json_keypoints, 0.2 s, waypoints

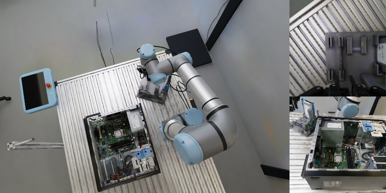R 169 -350 176, 0 0 -100, -80 60 0, 19. Camera 317 59 1254, -8 -25 -96, -95 31 0
{"arm": {"points": [169.5, -350.5, 295.7, 185.2, -361.9, 175.6, 153.6, -338.3, 175.7]}}

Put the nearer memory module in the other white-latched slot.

{"arm": {"points": [157.9, -363.4, 237.8, 174.2, -374.3, 117.7, 141.4, -351.6, 117.8]}}
